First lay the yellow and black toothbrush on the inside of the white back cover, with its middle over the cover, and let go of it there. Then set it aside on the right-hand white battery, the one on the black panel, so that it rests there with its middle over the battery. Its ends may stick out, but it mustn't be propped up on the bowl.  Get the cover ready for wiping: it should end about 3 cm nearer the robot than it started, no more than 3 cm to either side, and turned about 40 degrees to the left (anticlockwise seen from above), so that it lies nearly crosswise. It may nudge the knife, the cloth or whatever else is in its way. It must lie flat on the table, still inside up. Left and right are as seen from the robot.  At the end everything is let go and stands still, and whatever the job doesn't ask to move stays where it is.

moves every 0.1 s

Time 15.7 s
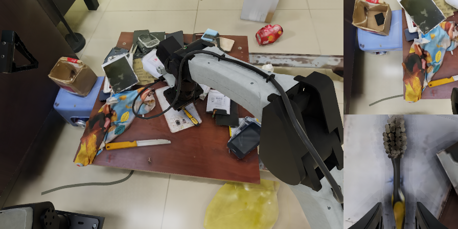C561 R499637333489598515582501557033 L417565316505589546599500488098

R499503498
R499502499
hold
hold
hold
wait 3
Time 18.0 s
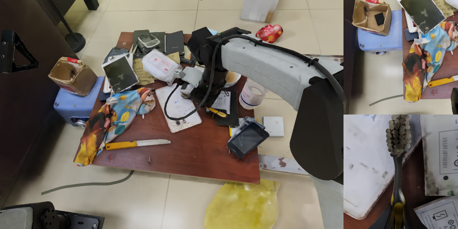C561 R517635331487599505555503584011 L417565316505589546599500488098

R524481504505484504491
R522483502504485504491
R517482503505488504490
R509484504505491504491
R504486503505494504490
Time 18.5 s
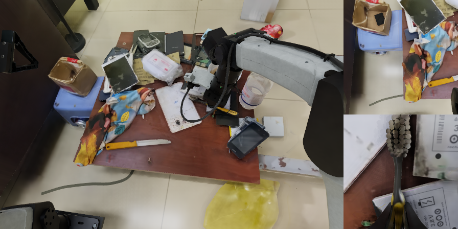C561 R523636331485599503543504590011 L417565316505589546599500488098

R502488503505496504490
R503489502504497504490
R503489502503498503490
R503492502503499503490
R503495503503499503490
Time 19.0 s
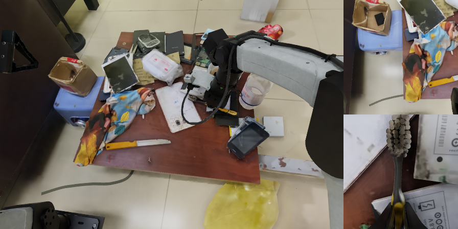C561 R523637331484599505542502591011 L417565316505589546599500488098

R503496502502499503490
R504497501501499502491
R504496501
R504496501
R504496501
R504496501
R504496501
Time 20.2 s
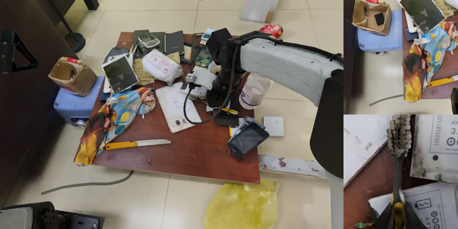C561 R524637332482598505540502591011 L417565316505589546599500488098

R500498500
R500498500
R500498500
R500498501
R500498501
R500498501
R500498501
R500498501501500500520
R500498501501500500520
R500498501501500500515
R500497501
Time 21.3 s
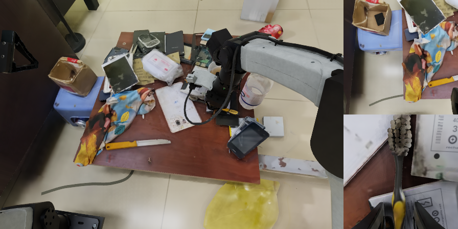C561 R524637332482598505540503591029 L417565316505589546599500488098

R499497501
R499498501
R499499501
hold
R499489500
R499478500
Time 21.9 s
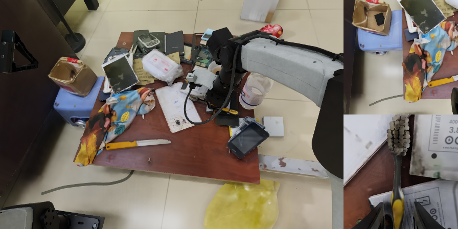C561 R524636332482598506540502591029 L417565316505589546599500488098

R494468500501501501500
R487460506503502502500
R482465506505509502500
R478474504505516502500
R473484499503521502500
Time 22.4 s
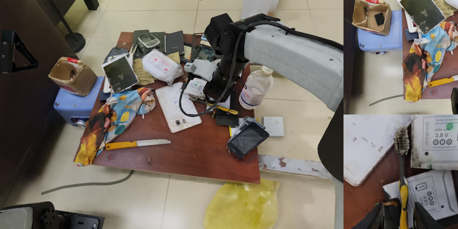C561 R523626331483598507546502589029 L417565316505589546599500488098

R471490498502524502500
R471493497502526502540
R471494496502527502540
R472495495501528502522
R472496494501528501500
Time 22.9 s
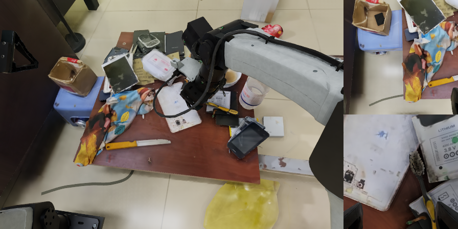C561 R511624328485598514572501570071 L417565316505589546599500488098

R474496496501527501500
R475496499502525501500
R478497502503521501500
R486501502501515500500
R488505501500513500500
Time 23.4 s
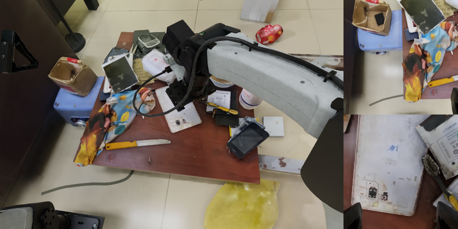C561 R504621327488597520587501550072 L417565316505589546599500488098

R488506501500511500500
R487508500500510499500
R485508499500509499500
R485509500499509499500
R487512500499509498500
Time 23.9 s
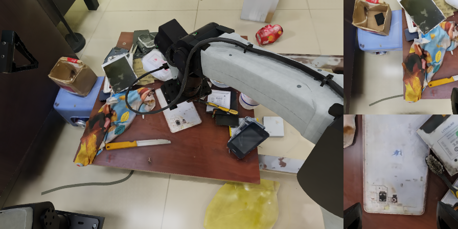C561 R500619326488597523592502539072 L417565316505589546599500488098

R490514500498507498500
R493515500498504498500
R494514501498502498500
R495514501499501497500
R495514501
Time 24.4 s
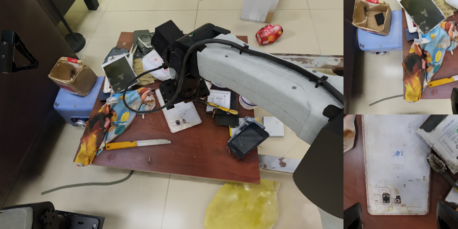C561 R499620326490597524594502535072 L417565316505589546599500488098

R494514501
R495512500
R497507500
hold
R500498501
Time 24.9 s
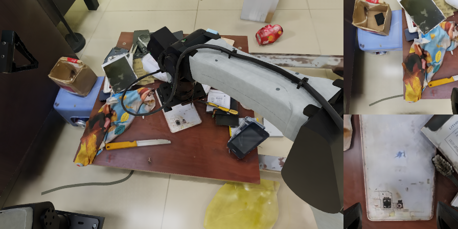C561 R498623326492597523594500535072 L417565316505589546599500488098

hold
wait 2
R501510497494500499500
R502520494489500497500
R500528495487500497500
R500531495487500498500
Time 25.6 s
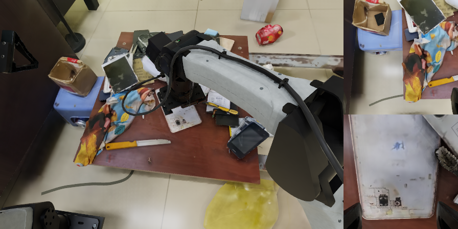C561 R499629324498599513594497535072 L417565316505589546599500488098

R500526497489501499500
R499515498493501501500
R498511500496501502500
R499509500497501503500
R500511501498501503500
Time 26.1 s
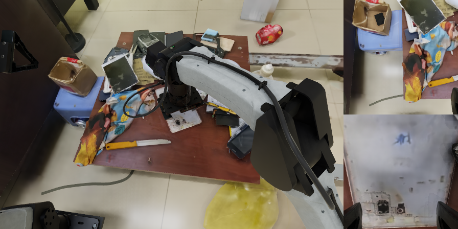C561 R498634323500600507593497536072 L417565316505589546599500488098

R500513501498501502500
R503514498497501501500
R504517496496501500500
R504519496496501500500
R505519495496501500500
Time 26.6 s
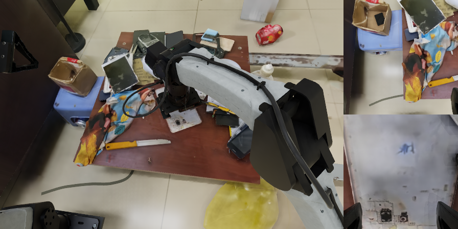C561 R497635325498600509593498536072 L417565316505589546599500488098

R505518495495501500500
R506515494495501500500
R505512495496501501500
R504510495496501501500
R504509495496500501500
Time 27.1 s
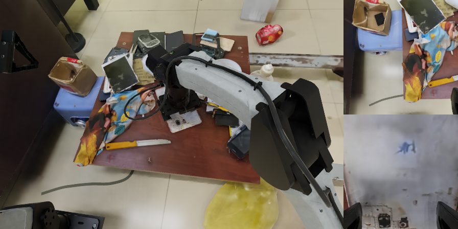C561 R498638324499600508593498536072 L417565316505589546599500488098

R504507496497500501500
R504507497
R503503499
R502501500
R502501500
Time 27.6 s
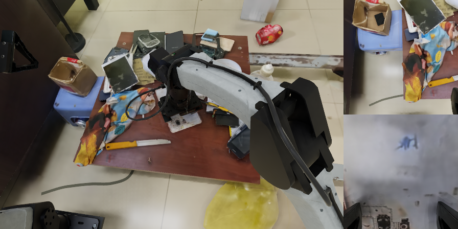C561 R498639323498600505594500535072 L417565316505589546599500488098

R503501500
R502501500
R502501500
R502501500
R502501500
R502501500
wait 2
R501501500499500499527
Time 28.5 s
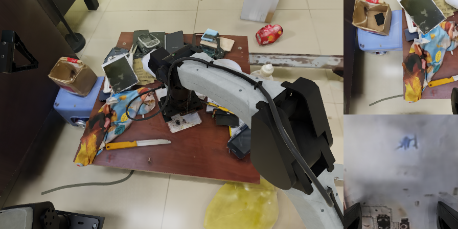C561 R498639323497600505594501535072 L417565316505589546599500488098

R501501500499500499527
R501501500500500500513
R497501500
R498500497500496500500
R498500497500492500500
R498500496500486500500
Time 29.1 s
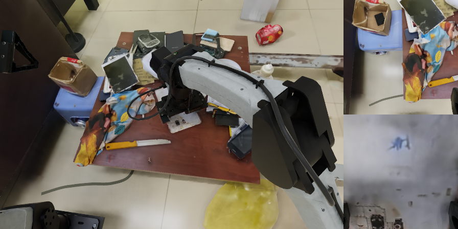C561 R499639324498600505593500537094 L417565316505589546599500488098

R498500495500481500500
R498500495500477500500
R498499494500475500500
R497499494500474500500
R498500495500474500500
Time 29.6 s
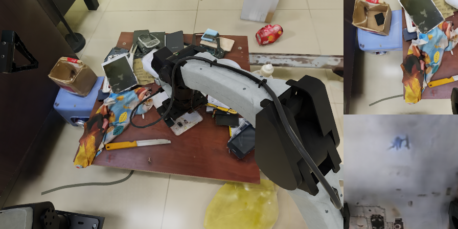C561 R500639323497600504583500556094 L417565316505589546599500488098

R498500495500474500500
R498500495500474500500
R499499495500474500500
R499499496500474500500
R499499496500477500500
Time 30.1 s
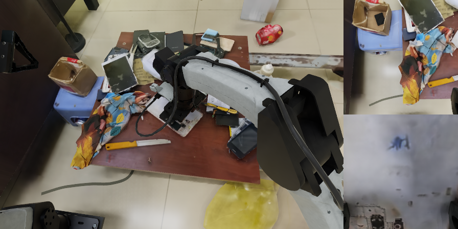C561 R500639322496600503564500577094 L417565316505589546599500488098

R499499497500480500500
R499499497500486500500
R499499497500490501500
R499499497500494501500
R498499497499496501500
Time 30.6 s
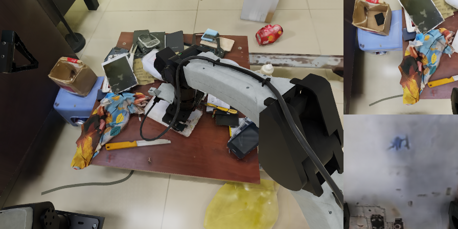C561 R501639322495600502551500586094 L417565316505589546599500488098

R498499498
R497499498
R497499499
R497499499
R497499499
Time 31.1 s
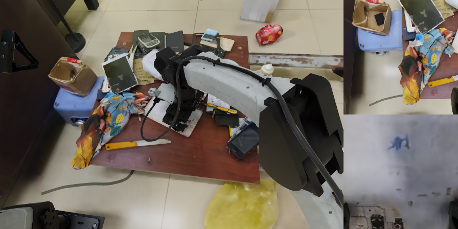C561 R501639321495600502549500587094 L417565316505589546599500488098

R497499499
R497499499
R497499499
R497499499
R497499500500500501488
R497499500500500501488
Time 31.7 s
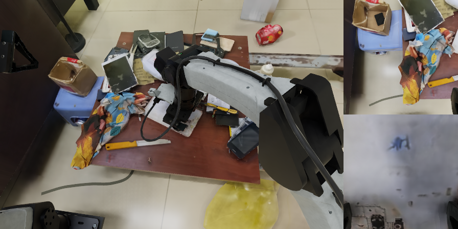C561 R500639321495600502549501587091 L417565316505589546599500488098

R498499500500500501492
hold
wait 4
R500489501
R500480501
R500462503504501502500
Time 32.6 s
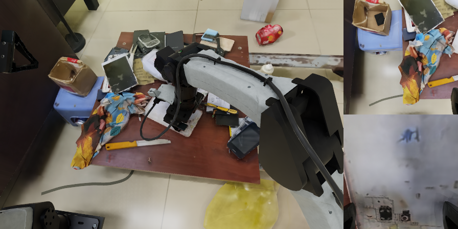C561 R501638319495600498548504587083 L417565316505589546599500488098

R500448507508502505500
R504434506511504510500
R504417508516506516500
R508417506516507517500
R510429503514507515500
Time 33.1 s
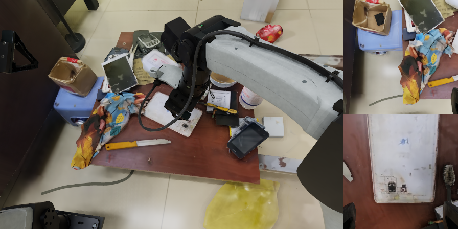C561 R501616320480598509551503586083 L417565316505589546599500488098

R508458500508506509500
R506480500504504504500
R505491501503503501500
R506492502503503500500
R506490503504503500500
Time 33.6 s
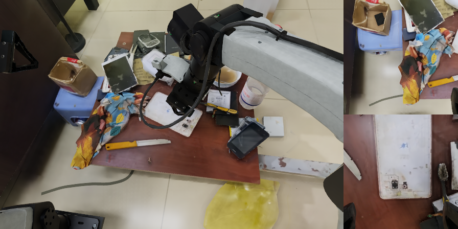C561 R501611319475596511552504585083 L417565316505589546599500488098

R506489504504503500500
R505489504504503500500
R504489503504502500500
R503493503503501499500
R503498502
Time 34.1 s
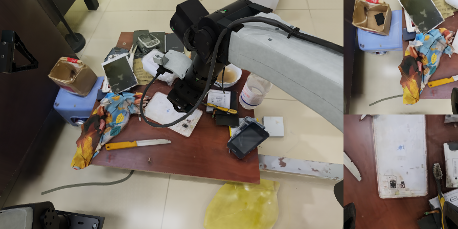C561 R502608320473595515554502584083 L417565316505589546599500488098

R502502501
R501502501
hold
hold
hold
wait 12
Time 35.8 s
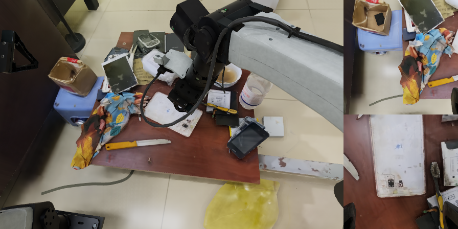C561 R503607320475595515554501584083 L417565316505589546599500488098

hold
R500502500
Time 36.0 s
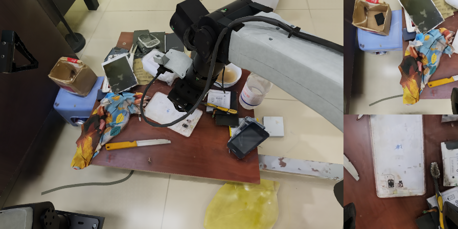C561 R503607320474595515554501584083 L417565316505589546599500488098

done
